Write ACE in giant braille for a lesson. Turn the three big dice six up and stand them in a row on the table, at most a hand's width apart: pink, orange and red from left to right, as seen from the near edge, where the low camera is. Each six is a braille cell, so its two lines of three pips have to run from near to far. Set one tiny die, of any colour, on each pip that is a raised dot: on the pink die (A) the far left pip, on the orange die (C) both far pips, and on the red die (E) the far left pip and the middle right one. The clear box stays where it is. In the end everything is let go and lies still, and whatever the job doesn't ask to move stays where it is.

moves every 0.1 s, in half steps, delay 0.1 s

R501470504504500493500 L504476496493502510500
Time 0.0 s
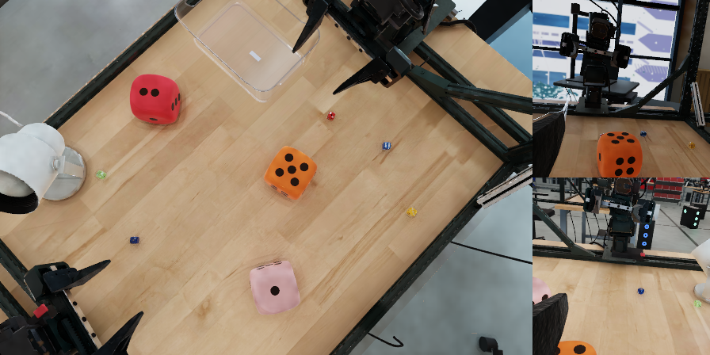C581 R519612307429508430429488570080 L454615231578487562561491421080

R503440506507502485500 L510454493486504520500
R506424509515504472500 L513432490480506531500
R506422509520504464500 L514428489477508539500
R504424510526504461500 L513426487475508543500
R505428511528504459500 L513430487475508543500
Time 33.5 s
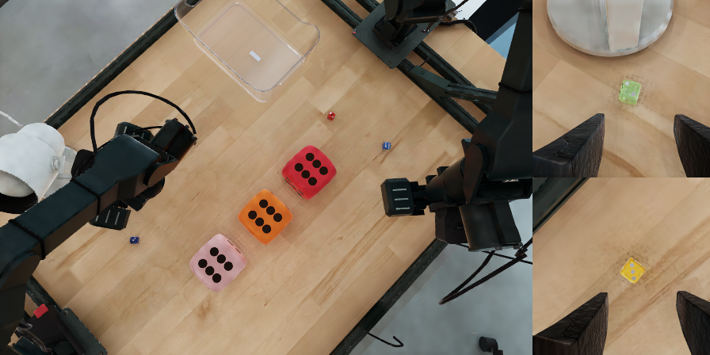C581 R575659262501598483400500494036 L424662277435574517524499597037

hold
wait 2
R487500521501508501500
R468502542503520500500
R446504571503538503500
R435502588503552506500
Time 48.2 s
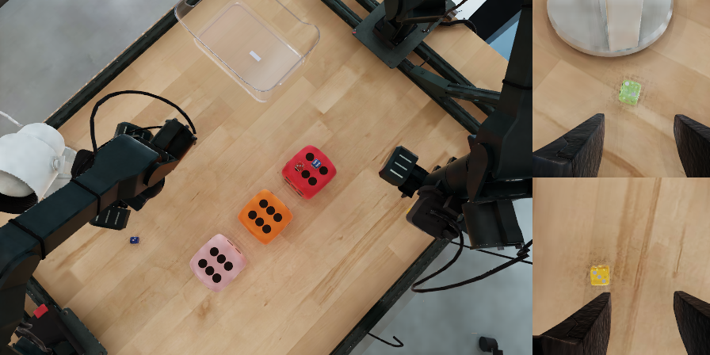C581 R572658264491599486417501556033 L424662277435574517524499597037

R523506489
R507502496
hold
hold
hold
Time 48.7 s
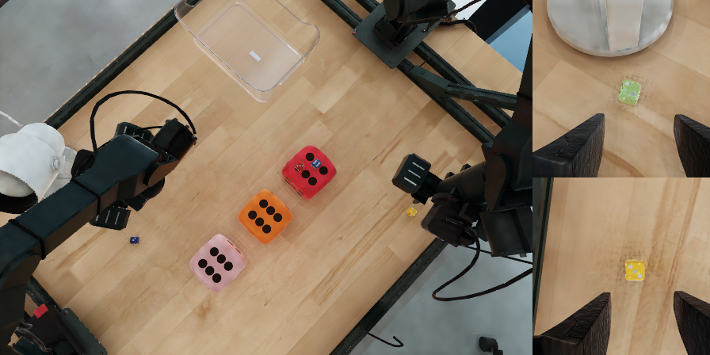C581 R577659262491598485416500554033 L424662277435574517524499597037

hold
R497524494
R496548490
R497552491
R497540494
R499526496
R499518496
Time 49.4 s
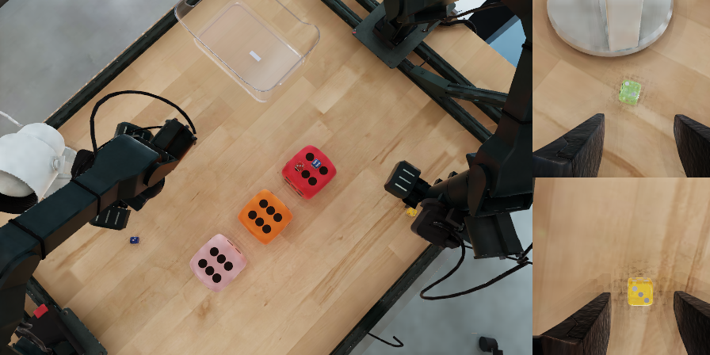C581 R576668260491598485416500555033 L424662277435574517524499597037

R499512499500500500474
R499510499500500500474
R500506500500500500484
R501502499500498500495
R499502501500500500495
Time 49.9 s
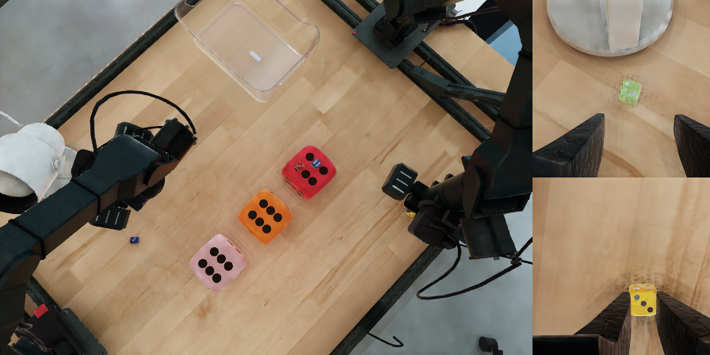C581 R576670260491598485416500555013 L424662277435574517524499597037

R500502500500500500495
R489476503
R479448504499500499490
R439436503496506499490
R405440506497512500490
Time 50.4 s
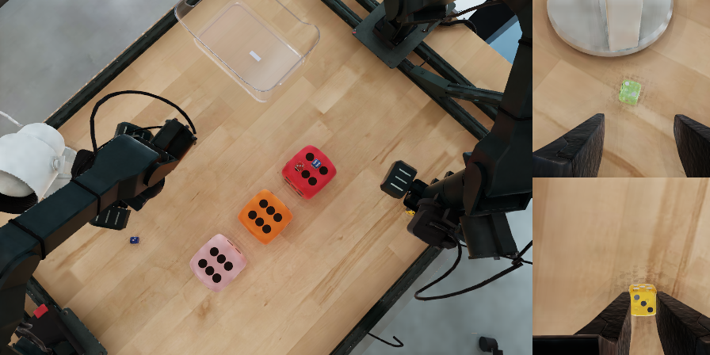C581 R572665260491598485417501555012 L424662277435574517524499597037

R384450504499514501490
R383454505501512501490
R381462507503510500490
R380466505504508499490
R380470505504506499490
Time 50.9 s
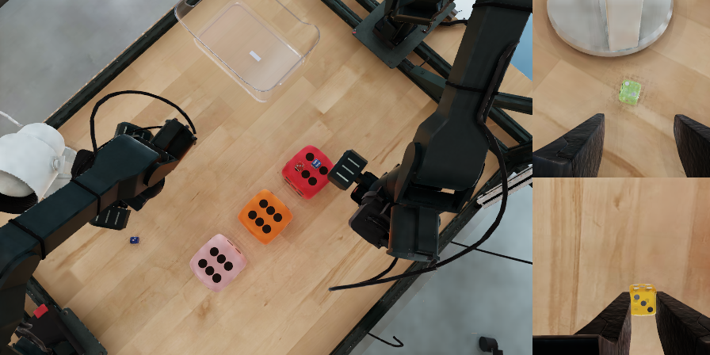C581 R547654261489598485422501563012 L424662277435574517524499597037

R378470506503506500490
R378470506500508500490
R380468505500506500490
R390472504499506501490
R400474503496506504490
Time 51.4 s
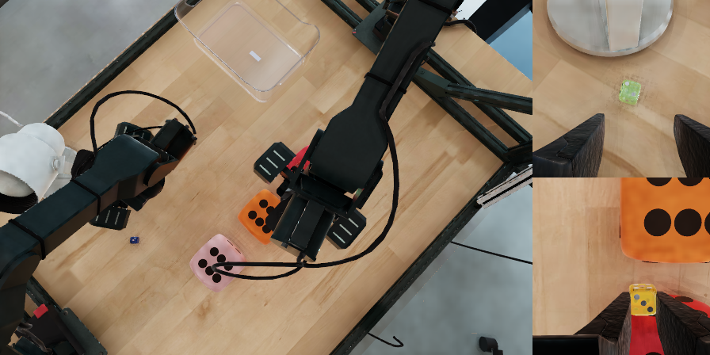C581 R513646262489599488427500568012 L424662277435574517524499597037

R429490502497506503490
R455504502
R484508501
R494502500
hold
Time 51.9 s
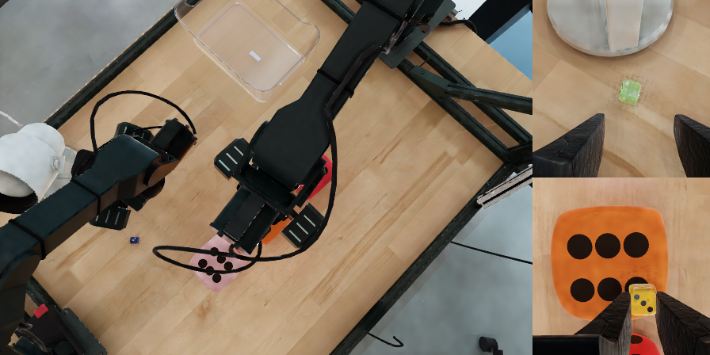C581 R500645262488598488429500570012 L424662277435574517524499597037

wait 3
R500514500
R501528499
R501526499
R501518499
R501510499
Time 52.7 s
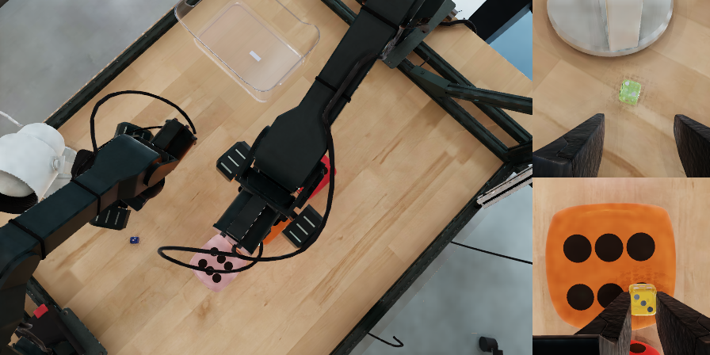C581 R501649262488598487429500570012 L424662277435574517524499597037

R499506499
R499504499501500499516
R500502500501500499516
R500502500500500500512
hold
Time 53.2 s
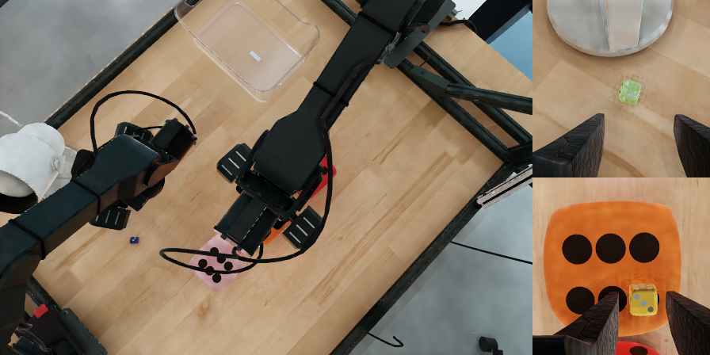C581 R501651262488599488429500570025 L424662277435574517524499597037

hold
hold
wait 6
R500472503 L500500500500486500500
R500444506499500501500 L500498500499470499500
R503428511493500504518 L500498500500476500500
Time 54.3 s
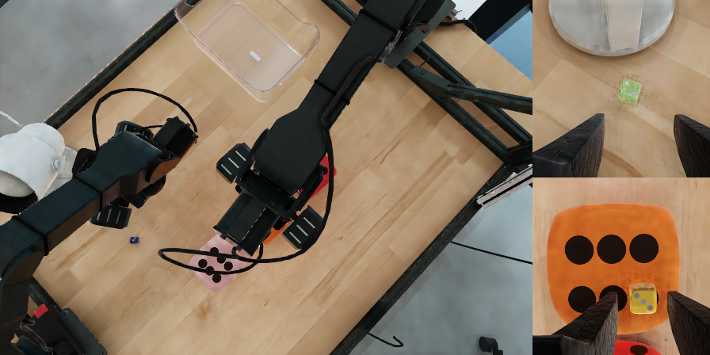C581 R501648262488598487429500570026 L424662277434574513519500598037

R503426520491502506518 L500500500500492500500
R501432518491502506526
R503436520494500506517
R501436521494500506524
R500434523493500507516
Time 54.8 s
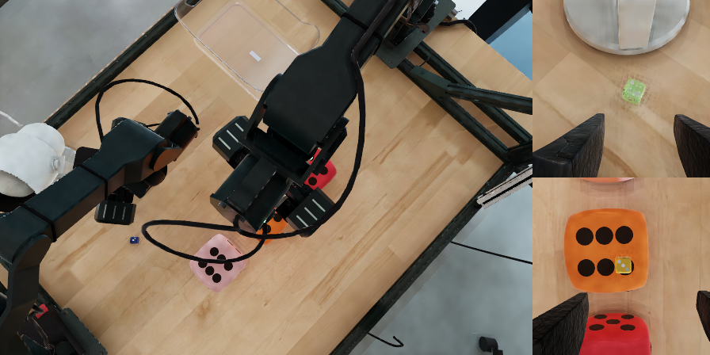C581 R501632266484597482429501571058 L424662277433574508511499599037

R501444518493502507515
R500456514494502506507
R501478507
R499492504
hold
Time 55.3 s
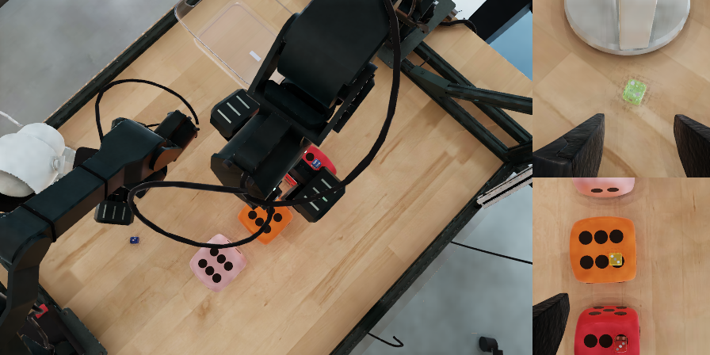C581 R501619270479595477430502571078 L424662277433574508511500599037

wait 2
L503500483486514494500
L508500468473530490500
L512498458464546482500
L513498456459552478500
L512500458461558477500
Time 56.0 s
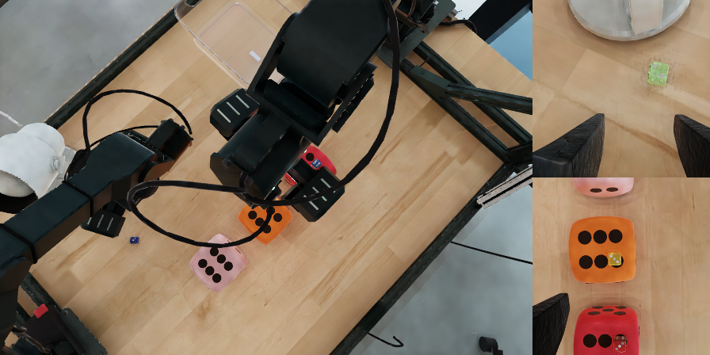C581 R501619270479595477430502571078 L425661272440579508529513595037

L511500459464560477500
L512500461469562477500
L513498465474564476500
L510500465476566476500
L512498466479566476500
